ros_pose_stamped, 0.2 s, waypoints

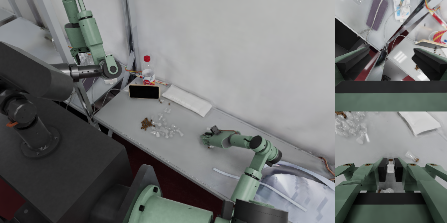R 493 -137 21, 26 63 -73, 93 -38 0, 14. L 407 459 240, 0 0 -100, 66 -75 0, 75. Camera -109 -328 953, 52 35 -78, 56 -83 0
right_pose: {position: {x: 0.4935, y: -0.1370, z: 0.0214}, orientation: {x: -0.772, y: -0.519, z: -0.305, w: 0.203}}
right_gripper: {position: 0.0141}
left_pose: {position: {x: 0.4067, y: 0.4593, z: 0.2400}, orientation: {x: -0.935, y: -0.356, z: 0.001, w: 0.001}}
left_gripper: {position: 0.0754}

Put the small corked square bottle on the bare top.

right_pose: {position: {x: 0.4932, y: -0.1369, z: 0.0216}, orientation: {x: -0.772, y: -0.519, z: -0.305, w: 0.203}}
right_gripper: {position: 0.0279}
left_pose: {position: {x: 0.4067, y: 0.4594, z: 0.2400}, orientation: {x: -0.935, y: -0.356, z: 0.000, w: 0.000}}
